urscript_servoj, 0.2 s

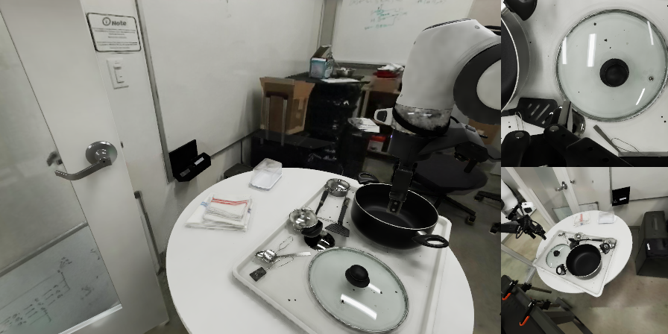R joints 10 13 -2 -136 4 147 -6, 491 79 269, -5 2 -100, -19 98 3, 89. Camera 417 616 593, 61 -63 -48, -71 -70 1
servoj([0.1815, 0.2297, -0.0315, -2.3654, 0.0736, 2.5595, -0.1030])
rq_move(0)

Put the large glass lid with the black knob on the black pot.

servoj([0.2018, 0.3574, -0.0181, -2.3344, 0.0872, 2.6769, -0.0680])
